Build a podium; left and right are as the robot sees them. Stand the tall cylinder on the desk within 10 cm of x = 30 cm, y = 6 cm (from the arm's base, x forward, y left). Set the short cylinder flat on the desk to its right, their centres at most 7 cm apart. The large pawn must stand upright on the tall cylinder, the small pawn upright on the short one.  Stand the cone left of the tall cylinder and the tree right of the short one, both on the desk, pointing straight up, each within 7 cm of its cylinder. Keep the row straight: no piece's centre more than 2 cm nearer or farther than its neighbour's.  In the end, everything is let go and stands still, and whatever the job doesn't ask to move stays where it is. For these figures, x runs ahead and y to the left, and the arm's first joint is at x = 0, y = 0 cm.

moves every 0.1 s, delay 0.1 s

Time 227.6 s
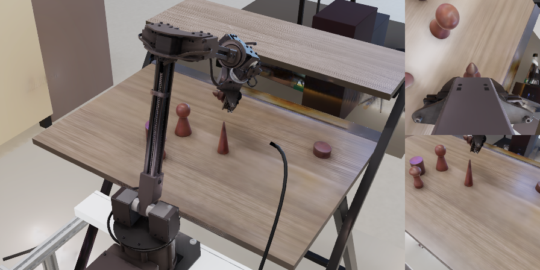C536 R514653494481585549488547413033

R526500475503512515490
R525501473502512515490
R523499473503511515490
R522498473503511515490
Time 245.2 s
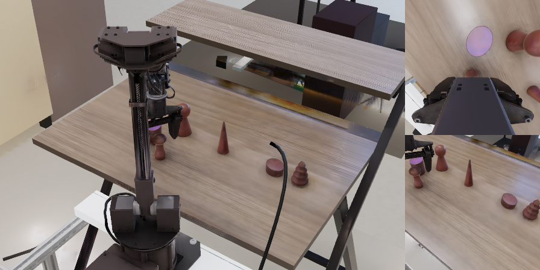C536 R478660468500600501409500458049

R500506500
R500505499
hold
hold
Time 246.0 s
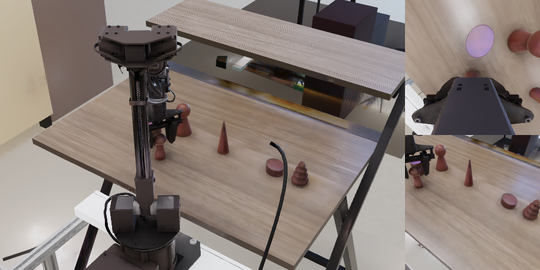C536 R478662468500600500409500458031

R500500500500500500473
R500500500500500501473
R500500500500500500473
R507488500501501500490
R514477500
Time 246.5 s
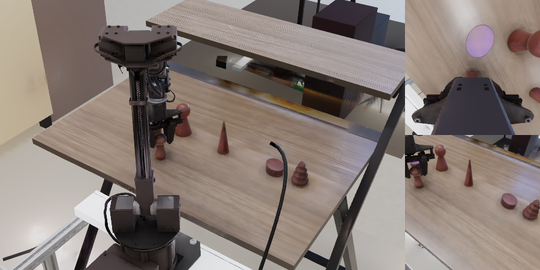C536 R478662468500600500409500458027

R526478498501505501490
R536484496502510501490
R537490494501511501490
R537492493501511500490
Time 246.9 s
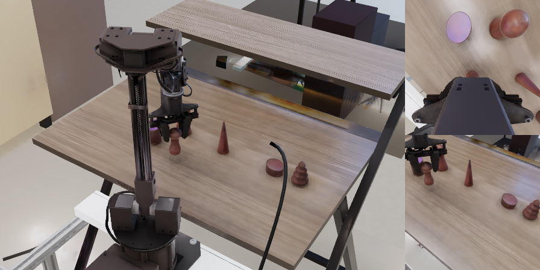C536 R487657466499600500407499464027

R538495492500512500490
R540495492500512500490
R527496494499508500490
R527496494499508500490
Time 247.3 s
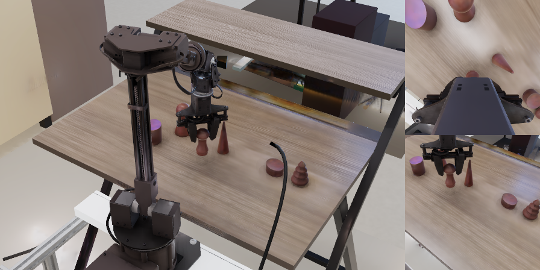C536 R501655463500600501403500478027

R533496493500508500490
R540496491500511500490
R527496493499508501490
R526496494499507501490
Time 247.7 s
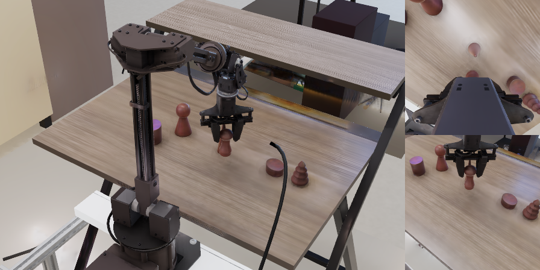C536 R512654461500600501401500488027

R532496493500509500490
R539496491500512500490
R526497492499508501490
R523499494500506501490
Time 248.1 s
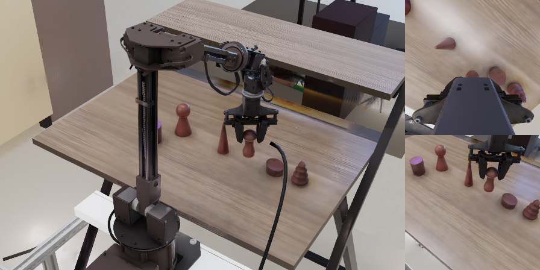C536 R524653459500600501400500500027

R523500494500505500490
R524500493500506500490
R518500494499505501490
R514502496499503500490
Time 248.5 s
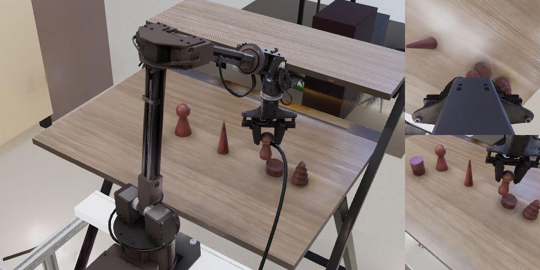C536 R532653457500600501400500507027

R512504498
R510505498501501499490
R509503498
R506503498
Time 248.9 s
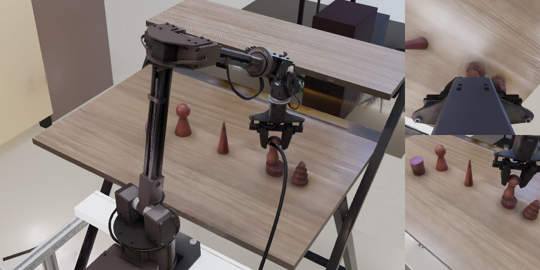C536 R535655457500600500400500509027

R503505498
R501506497500500501490
R501505497
R501503497
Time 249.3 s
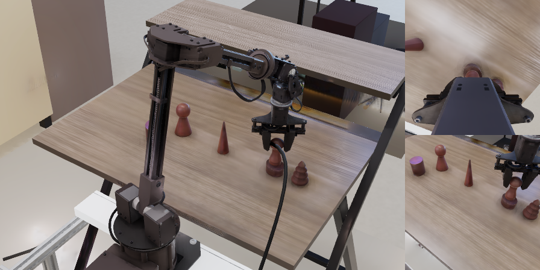C536 R536657457501600501400501509027

R502501498
R501500498
R502500498
R502500498
R502500498
hold
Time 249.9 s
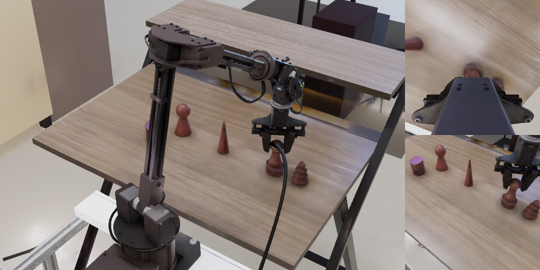C536 R536657457500600501400500509027

hold
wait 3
R500500500499500500523
R500500500499500500523
R500500500500500500520
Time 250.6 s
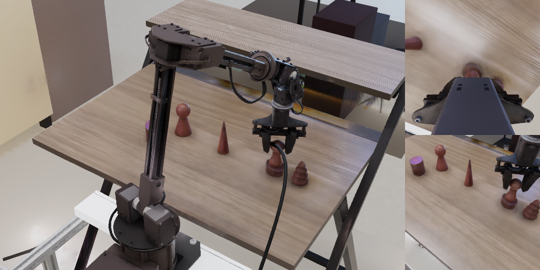C536 R536657456500600501400500509038

hold
hold
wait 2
R498486503
R497473505500500499500
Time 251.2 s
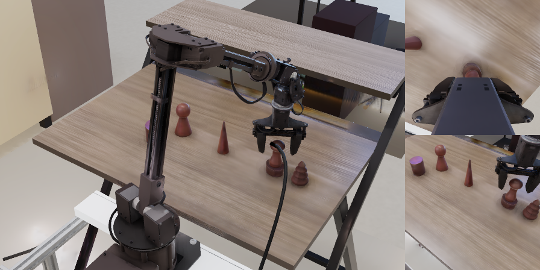C536 R536657456499600501400499509049

R484473508
R474475511501501498500
R472483511500500500500
R469491512
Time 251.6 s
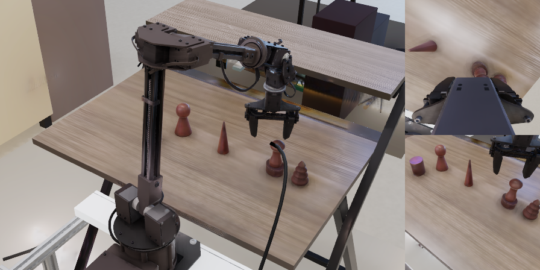C536 R531649459500600501401500511049

R466496512500501499500
R464497513501501499500
R463498513
R462500512500500499500
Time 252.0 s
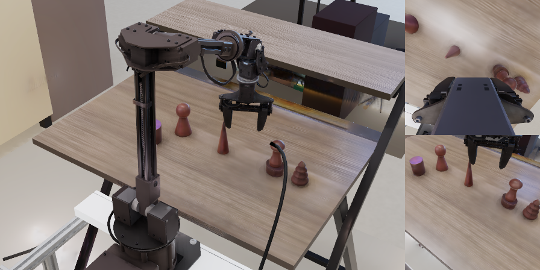C536 R518648463499600500401499514049

R463500511
R463502512501500499500
R463505513500501500500
R463506513
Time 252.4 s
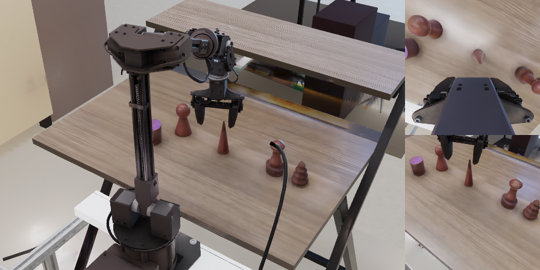C536 R505648467499600500402499517049

R464505517501500500500
R465504520
R465504521501500500500
R465505522
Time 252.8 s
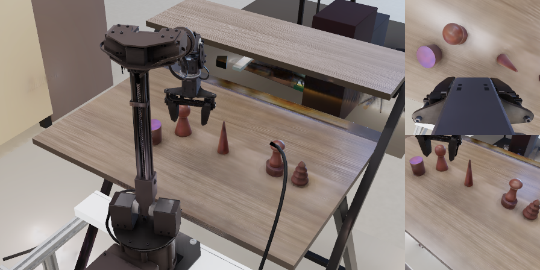C536 R492650472499600500402499519049

R466506521501500500500
R468506519
R478504512
R483506509
